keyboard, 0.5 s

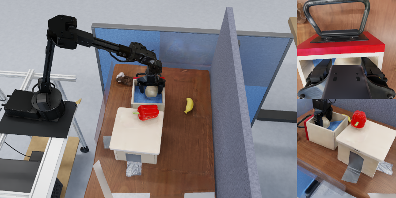R 4 769 604, 0 100 1, 100 0 -7, 55. Camera 834, -1 81 59, 100 1 0

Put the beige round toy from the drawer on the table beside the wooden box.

> f1 s1 x55
